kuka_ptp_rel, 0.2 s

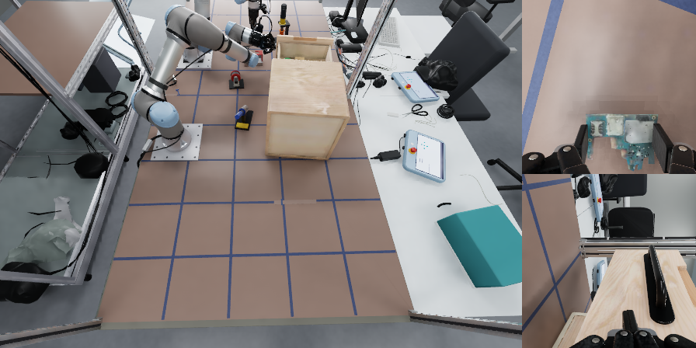R joints 141 -37 80 -196 -159 -65, 566 140 220, 92 -34 -17, 16 -6 99, 0. L joints -43 -105 -121 -44 89 28, 422 635 37, 0 0 -100, 34 -94 0, 59. Camera 424 -1124 996, 2 48 -88, 100 -2 2

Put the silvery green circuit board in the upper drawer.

L: PTP_REL {A1 0.00, A2 0.05, A3 -0.04, A4 -0.01, A5 0.00, A6 0.00}
L: GRIP(19.7)
